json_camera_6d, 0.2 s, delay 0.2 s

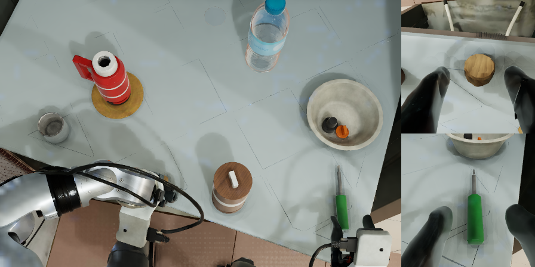R 255 150 880, 1 -75 66, 100 2 0, 43. L -74 102 923, 14 12 98, -95 -27 17, 48. Camera 937, 0 -30 -95
{"right": {"position": [0.255, 0.150, 0.880], "rotation": [0.011, -0.664, -0.747, 1.000, 0.016, 0.000], "gripper": 0.043}, "left": {"position": [-0.074, 0.102, 0.923], "rotation": [-0.284, 0.956, -0.077, -0.949, -0.268, 0.167], "gripper": 0.048}}

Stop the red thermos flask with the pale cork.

{"right": {"position": [0.255, 0.150, 0.880], "rotation": [0.011, -0.665, -0.747, 1.000, 0.016, 0.000], "gripper": 0.044}, "left": {"position": [-0.075, 0.104, 0.925], "rotation": [-0.292, 0.953, -0.075, -0.947, -0.278, 0.163], "gripper": 0.047}}
